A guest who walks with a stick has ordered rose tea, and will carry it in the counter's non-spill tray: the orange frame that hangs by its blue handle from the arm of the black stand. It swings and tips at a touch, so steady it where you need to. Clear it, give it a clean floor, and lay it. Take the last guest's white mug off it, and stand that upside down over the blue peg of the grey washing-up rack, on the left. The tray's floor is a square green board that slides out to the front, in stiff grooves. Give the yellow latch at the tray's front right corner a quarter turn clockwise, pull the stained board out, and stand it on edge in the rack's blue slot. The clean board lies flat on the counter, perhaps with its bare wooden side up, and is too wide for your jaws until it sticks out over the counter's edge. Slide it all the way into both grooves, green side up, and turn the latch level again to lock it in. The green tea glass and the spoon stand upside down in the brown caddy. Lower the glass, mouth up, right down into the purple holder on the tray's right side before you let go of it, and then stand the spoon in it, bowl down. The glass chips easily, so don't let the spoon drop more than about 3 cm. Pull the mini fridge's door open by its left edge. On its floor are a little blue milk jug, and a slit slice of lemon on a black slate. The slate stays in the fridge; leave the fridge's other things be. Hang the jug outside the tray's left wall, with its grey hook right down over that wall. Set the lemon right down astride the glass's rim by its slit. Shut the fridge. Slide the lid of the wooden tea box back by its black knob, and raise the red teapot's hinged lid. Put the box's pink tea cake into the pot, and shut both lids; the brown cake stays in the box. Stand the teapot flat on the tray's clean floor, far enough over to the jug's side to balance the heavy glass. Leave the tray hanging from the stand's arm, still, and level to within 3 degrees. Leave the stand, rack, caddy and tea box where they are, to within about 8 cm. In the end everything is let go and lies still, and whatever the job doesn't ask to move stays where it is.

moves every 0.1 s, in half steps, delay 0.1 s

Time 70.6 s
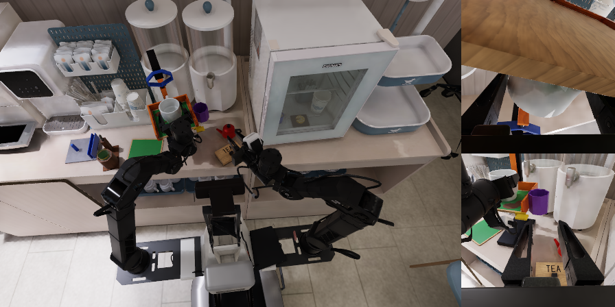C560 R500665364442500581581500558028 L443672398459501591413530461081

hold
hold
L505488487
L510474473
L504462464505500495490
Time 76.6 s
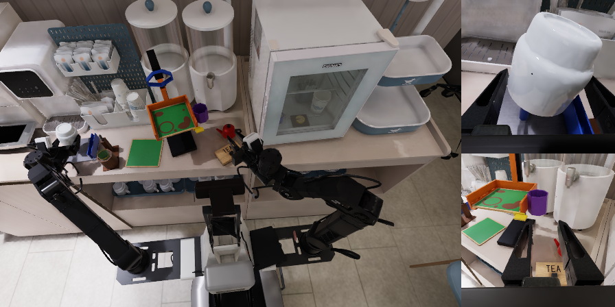C560 R500665364442500581581500558028 L331707392496511599599486506081

L482496502505502497490
L484492502506502499490
L486492501
L486492501506500501490
L486492501506500499490
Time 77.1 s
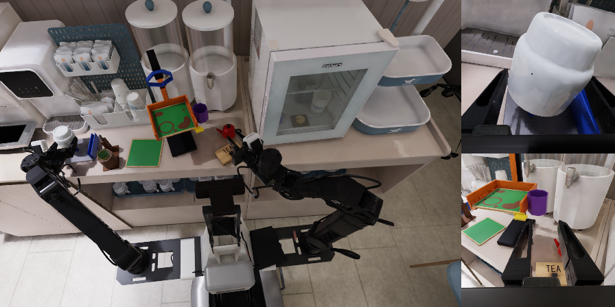C560 R500665364442500581581500558028 L327710392497510599598480505081

L488492501
L494488501
L499484504505500503490
L499482504505500503490
L499484504503500505490
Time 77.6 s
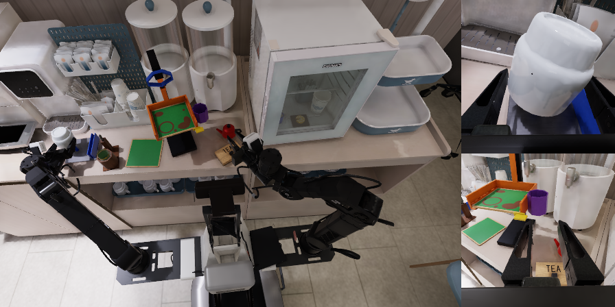C560 R500665364442500581581500558028 L325711392497510599597477505081

L501484504503500505490
L500486502
L500488500
L500492500
L500496500
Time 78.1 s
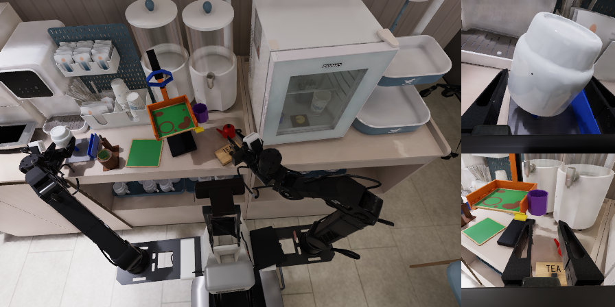C560 R500665364442500581581500558028 L325709392497508600597478505081

hold
hold
R491508504509502486500 L508520500
R479516509516504472500 L518540498
R472522513517504465500 L516564498
R470522513517504465500 L510578498
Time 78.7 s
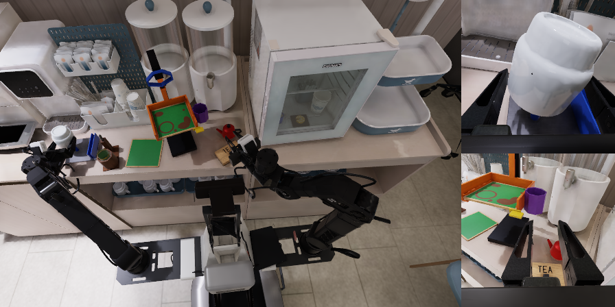C560 R498667365443502582581485556028 L327710392497506600598481504081

R472520513517504465500 L503570497
R472522513517504465500 L502554500
R472520513519504465500 L502534500
R472520513519504465500 L502528500
R470520511517504465500 L502520500500502500519
